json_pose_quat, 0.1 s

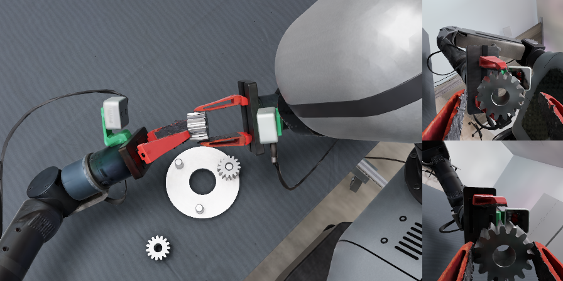R 285 45 204, 50 86 13, 69 -49 54, 42. L 299 74 203, -38 -86 33, -33 46 83, 62. Camera 122 193 805, 22 -22 -95, -70 -71 0
{"right": {"position": [0.285, 0.045, 0.204], "rotation": [0.173, -0.453, -0.477, -0.733], "gripper": 0.042}, "left": {"position": [0.299, 0.074, 0.203], "rotation": [0.813, 0.519, -0.260, 0.037], "gripper": 0.062}}

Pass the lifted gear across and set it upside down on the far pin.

{"right": {"position": [0.281, 0.039, 0.200], "rotation": [0.173, -0.464, -0.484, -0.721], "gripper": 0.028}, "left": {"position": [0.301, 0.088, 0.196], "rotation": [0.789, 0.542, -0.285, 0.044]}}
